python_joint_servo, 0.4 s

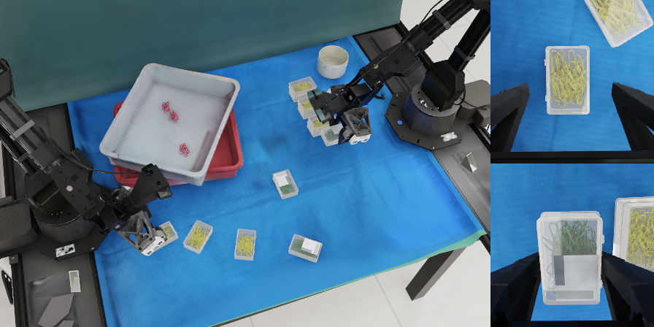R joints 4 -12 52 -9 40 9, 6 -205 61, 10 18 -98, 99 2 10, 41. L joints -56 -25 64 37 47 -96, -109 288 71, 12 -45 -88, -97 -25 0, 66. Camera -646 269 1039, 54 -19 -82, -32 -95 1
right.servo_j([0.065, -0.208, 0.904, -0.165, 0.705, 0.155])
right.gripper.move(0.041)
left.servo_j([-0.985, -0.429, 1.122, 0.649, 0.814, -1.678])
left.gripper.move(0.066)

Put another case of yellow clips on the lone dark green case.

right.gripper.move(0.031)
left.servo_j([-0.949, -0.256, 1.190, 0.841, 0.620, -1.897])
